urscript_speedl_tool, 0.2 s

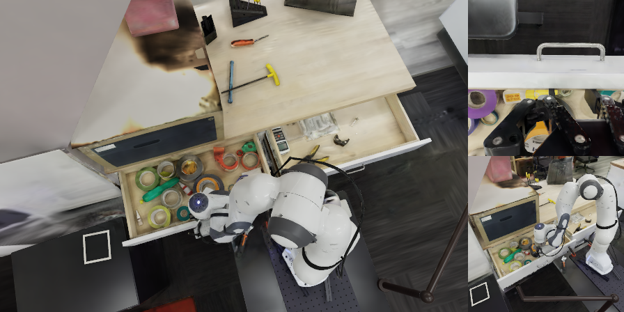R -120 1328 119, 0 100 -2, -96 0 -29, 45. Camera 1269, 0 96 29, 100 0 0

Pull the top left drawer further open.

speedl(in_tool([0.029, 0.000, 0.001, 0.00, 0.00, 0.00]), a=5)
rq_move(126)
